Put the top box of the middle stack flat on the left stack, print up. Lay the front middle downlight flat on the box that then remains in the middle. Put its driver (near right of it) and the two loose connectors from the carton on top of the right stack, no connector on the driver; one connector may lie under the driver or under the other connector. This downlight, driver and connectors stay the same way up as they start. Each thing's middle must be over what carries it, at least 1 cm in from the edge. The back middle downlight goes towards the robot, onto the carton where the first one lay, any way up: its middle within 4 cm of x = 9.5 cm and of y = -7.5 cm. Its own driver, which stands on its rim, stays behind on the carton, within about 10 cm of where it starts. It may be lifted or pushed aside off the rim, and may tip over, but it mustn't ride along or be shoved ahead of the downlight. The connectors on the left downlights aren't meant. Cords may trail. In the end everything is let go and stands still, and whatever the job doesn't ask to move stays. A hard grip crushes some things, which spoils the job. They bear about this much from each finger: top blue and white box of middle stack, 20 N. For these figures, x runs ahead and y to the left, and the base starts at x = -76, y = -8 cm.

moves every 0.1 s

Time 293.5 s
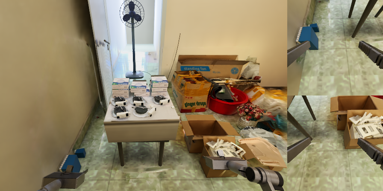C530 R601683379501569572600501498092e604638252 L406695366501568573600500498092e398640238 E500530

R500493500e500493500 L500493500e500493500
R501487500e501486501 L500484502e501486501
R501484500e501482501 L500480502e501482501
R500483500e500482500 L500481501e501482500
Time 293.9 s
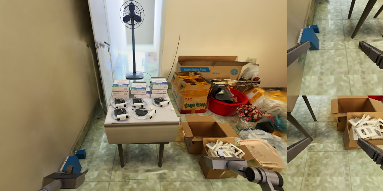C531 R600679380501569572600501498092e602635253 L405692367502568573600500497092e397637239 E500530

R500483499e500482500 L499481501e501482500
R500483499e501482500 L499481501e501482500
R500483500e501482500 L500481501e501482500
R501483500e500482501 L500481501e501482500
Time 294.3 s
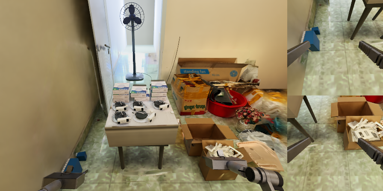C531 R598684379501569572600501498092e601640253 L403696367502568573600500497092e395642239 E500530

R501483500e500482500 L500481501e500482500
R500483500e500482500 L500481501e500482500
R500483500e501482500 L500481501e501482500
R500483499e501482500 L500481501e501483500
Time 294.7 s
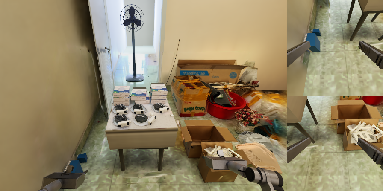C529 R603678382500569572600501499092e607634256 L408691367501568573600500499092e402636238 E500530

R501483500e500482500 L500481501e501483500
R501483500e500482500 L499481501e501482500
R500483500e501482500 L499481501e501482500
R500483499e501482500 L500481501e501482500
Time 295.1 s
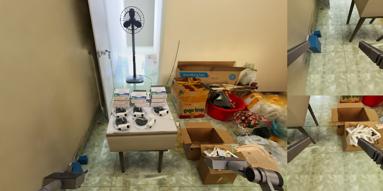C530 R600681381501569572600501498092e602637254 L405694368502568573600500497092e396639240 E500530

R501483499e500482500 L500481501e500482500
R501483500e500482501 L500481500e500482500
R500483500e501482501 L500481501e501482500
R500483500e501482500 L499481501e501482501
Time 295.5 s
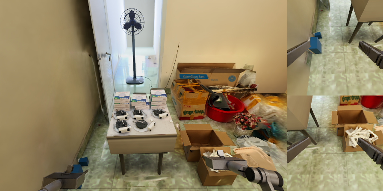C531 R599682380500569572600501498092e602637253 L404694366501568573600500498092e397640238 E500530

R501483500e500482500 L499480501e501482501
R501483500e500482500 L500481501e501482501
R500483499e500482500 L500481501e501482501
R500483499e501482500 L500481501e501483501
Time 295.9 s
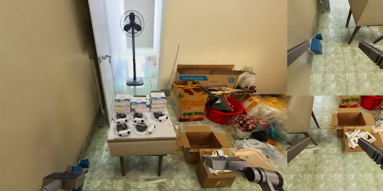C531 R599682380501569572600501498092e601638253 L404695368502568573600500497092e396640240 E500530

R500483500e501482501 L500481501e501483501
R501483500e500482501 L500481501e501482501
R501483500e500482500 L500480501e500482501
R500483500e501482500 L500481501e500482501
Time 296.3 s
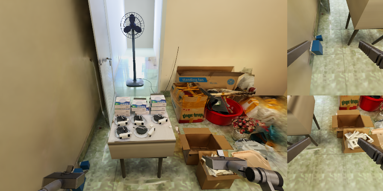C530 R598678377502569572600501496092e598634250 L403691368503568573600500495092e393637240 E500530

R500486499e501485500 L500484501e501485501
R500493499e500492500 L500491501e501492501
Re500497501 L499496501e501498501
Re501499501 L499498501e501500501
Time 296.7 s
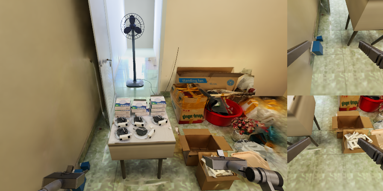C530 R600682379501569572600501497092e602638252 L405694368502568573600500497092e396640239 E500530

Re501499501 L500498501e501500501
Re500499501 L500498501e501500501
L500499501
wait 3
R496495488498495499500 L512494498501504504489
R491490476496490498500 L524488495501508508489
R487486461493485496500 L538482492502513513494
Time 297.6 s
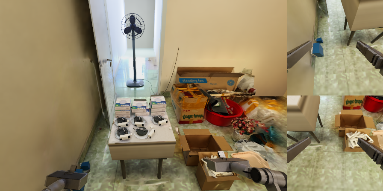C530 R597679372495572569600499508092e605637250 L412690366503567574599509489083e398640238 E500530

R483482451492481495500 L547478490503517517500
R481481447491480495500 L552477488503518518500
R481481445491480495500 L553476488503518519500
R481480445491479495500 L553475488503518519500
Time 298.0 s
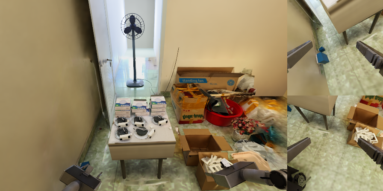C530 R588671350482581555593495537092e615636245 L434680361505564577586536464083e403641237 E500530

R482480446491479495500 L552475489503518518500
R482479446491479495500 L552475489503518518500
R481479446491479495500 L552475489504518518500
R481480447491479495500 L553474489504518518500
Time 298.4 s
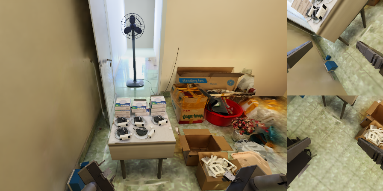C530 R579663326473590536576497565092e622633247 L457670355509562578560559446083e409641240 E500530

R482480448491480495500 L553475489503518518500
R486483459493484496500 L553474490503518518500
R489487469495487497500 L552474490503518519500
R494494484498493499500 L552474490503518518500e536493510
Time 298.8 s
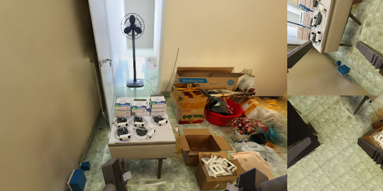C530 R574657310472594521561500579092e622632253 L476661351513562578529573438083e417640248 E500530

R499498497 L552474490504518517500e541491504
L541480491503514513500
L530485494502510510500
L516492498501505506500e518494497
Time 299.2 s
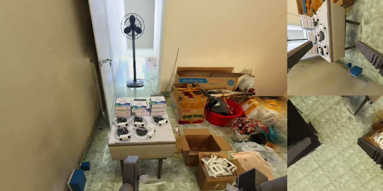C530 R573656310472594521559500581092e622632253 L495652347517561578498579439083e430637250 E500530

L504497500e511497491
hold
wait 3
B505501500
B510502500
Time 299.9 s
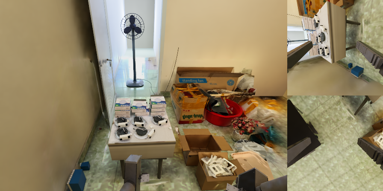C530 R573656310472594521559500581092e622632253 L495652347517561578497579439083e432636248 E500530

B514503500
B517503500
B518503500
B518503500
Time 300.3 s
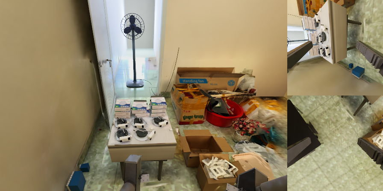C530 R569657313472594521559500581092e619633257 L492653350517561578497579439083e429637251 E500530

B518504500
B518504500
B518504500
B518504500
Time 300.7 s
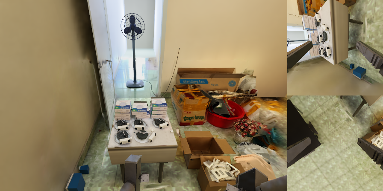C530 R579654312471594521558500581092e629629256 L501649349517561578497579439083e439634250 E500530

B518504500
B518504500
B517503500
B517503500
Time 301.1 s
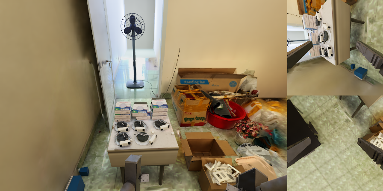C530 R572657313472594521559500581092e622633256 L495653350517561578497579439083e432637251 E500530

B517503500
B518504500
B518504500
B518504500
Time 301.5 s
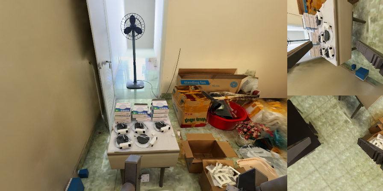C531 R575657310472594521559500581092e625632254 L498652347517561578497579439083e435637249 E500530

B518504500
B518504500
B518503500
B518503500
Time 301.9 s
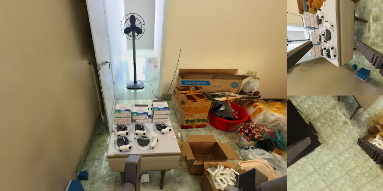C530 R574657311472594521559500581092e624633254 L497653347517561578497579439083e434637249 E500530

B518503500
B518504500
B518504500
B518504500
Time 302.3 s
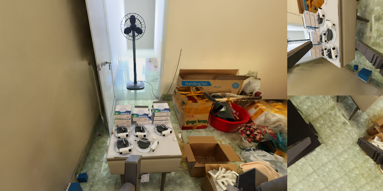C530 R573655313471594521558500582092e624630257 L495650349516561578498579439083e434635249 E500530

B518504500
B518504500
B517504500
B517503500
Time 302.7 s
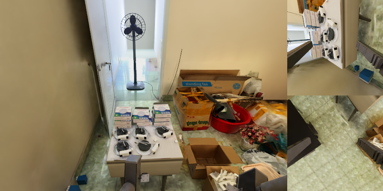C530 R574657310472594521559500581092e624632254 L496652347517561578497579439083e434637249 E500530

B517503500
B518503500
B518504500
B518504500
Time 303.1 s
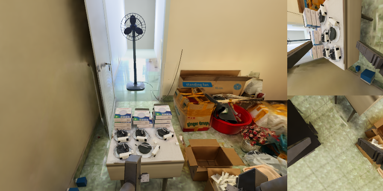C531 R573656309471594521558500581092e623632253 L495652346517561578497579439083e433636247 E500530

B518504500
B518504500
B518503500
B518503500
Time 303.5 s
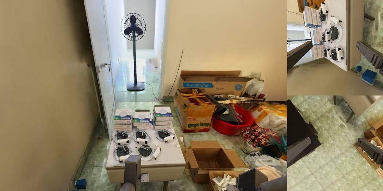C530 R575656311472594521559500581092e624631255 L497651348517561578497579439083e434636250 E500530

B518503500
B518504500
B518504500
B518504500
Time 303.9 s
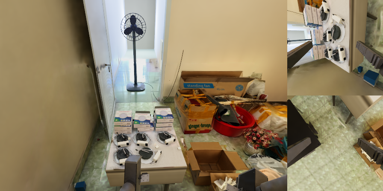C530 R573656310472594521560500580092e622632253 L496652348518561577496579439083e432636250 E500530

B518504500
B518504500
B517504500
B517503500
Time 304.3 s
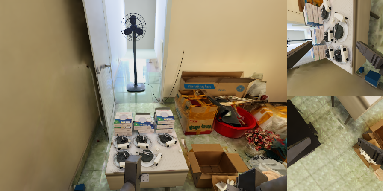C531 R574658311471594521558500582092e624633255 L496653346516561578498579439083e434638247 E500530

B517503500
B518503500
B518504500
B518504500
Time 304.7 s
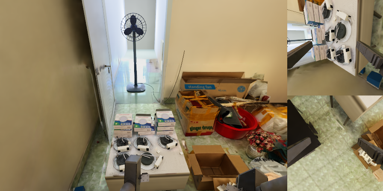C531 R573659310472594521559500581092e622634254 L496654348518561577497579439083e432639249 E500530

B518504500
B518504500
B518504500
B518503500
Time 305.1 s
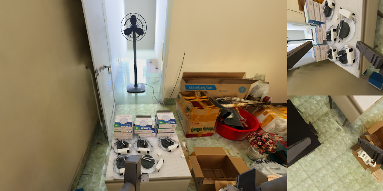C530 R570658310471594521558500581092e621634254 L493654347517561578498579439083e431638247 E500530

B518503500
B518503500
B518504500
B518504500
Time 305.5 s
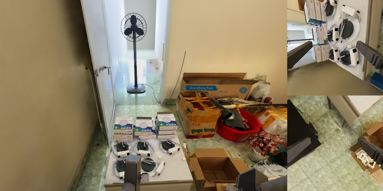C530 R574659311472594521559500581092e623635255 L496655348517561578497579439083e433639250 E500530

B518504500
B518504500
B517504500
B517504500
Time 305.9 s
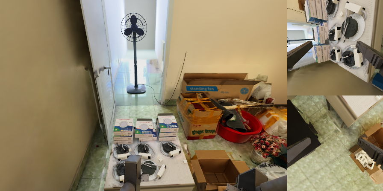C530 R572656313472594521559500581092e621632257 L494652350517561578497579439083e431636252 E500530

B517503500
B518503500
B518503500
B518504500
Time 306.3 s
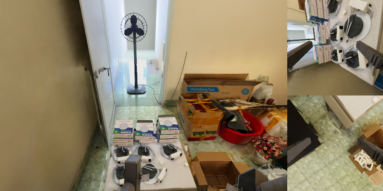C530 R574657311471594521558500582092e624633255 L496653347516561578498579439083e434637247 E500530

B518504500
B518504500
B518504500
B518504500
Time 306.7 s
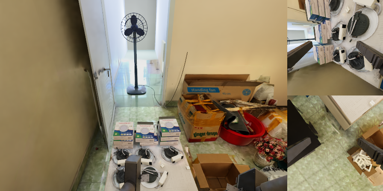C530 R573655310472594521559500581092e623631254 L496651347517561578497579439083e433635249 E500530

B518503500
B518503500
B518503500
B518504500
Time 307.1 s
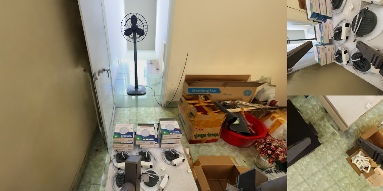C531 R573656309472594521559500581092e623632252 L496652346517561578497579439083e433636247 E500530

B518504500
B517504500
B517504500
B517504500
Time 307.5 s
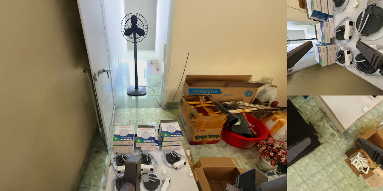C530 R575655310472594521559500581092e625631254 L498651347517561578497579439083e435635248 E500530

B518503500
B518503500
B518503500
B518504500
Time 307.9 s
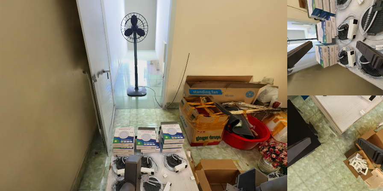C531 R570657306472594521559500581092e619633250 L493652344517561578497579439083e429637245 E500530

B518504500
B518504500
B518504500
B518504500
